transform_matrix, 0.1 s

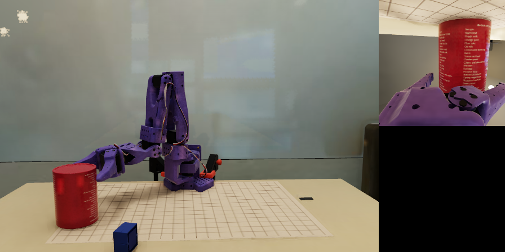R 159 -183 74, 63 -76 -14, 77 64 0, 86. Camera 659 58 216, -99 -8 -12, -8 100 -1
matrix: -0.083 0.772 0.630 0.159 0.109 0.635 -0.765 -0.183 -0.991 0.005 -0.137 0.074; gripper: 0.086

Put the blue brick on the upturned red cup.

matrix: -0.112 0.774 0.623 0.153 0.145 0.633 -0.761 -0.177 -0.983 0.005 -0.183 0.085; gripper: 0.087
